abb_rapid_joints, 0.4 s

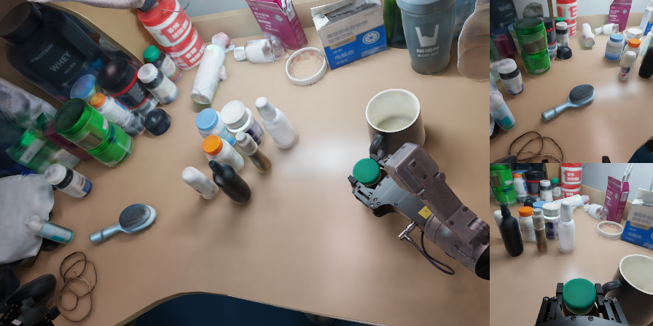R joints -46 27 19 -124 24 6 27, 345 -230 121, 83 48 -28, 51 -86 1, 41. L joints 53 26 -56 -119 -25 24 -59, 263 414 143, 74 -35 -57, -43 -90 0, 69. Camera 74 -235 706, 51 29 -81, -13 -91 -40
T_ROB_R: MoveAbsJ [-46.1,26.5,18.7,-124.4,23.6,5.5,27.2], vmax, fine, tool0;
T_ROB_R: g_MoveTo 41.2;
T_ROB_L: MoveAbsJ [52.8,25.8,-55.7,-119.5,-25.1,23.7,-58.5], vmax, fine, tool0;
T_ROB_L: g_MoveTo 69.4;

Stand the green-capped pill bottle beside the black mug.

T_ROB_R: MoveAbsJ [-47.0,26.6,19.6,-122.3,24.0,3.5,28.5], vmax, fine, tool0;
T_ROB_R: g_MoveTo 0.0;
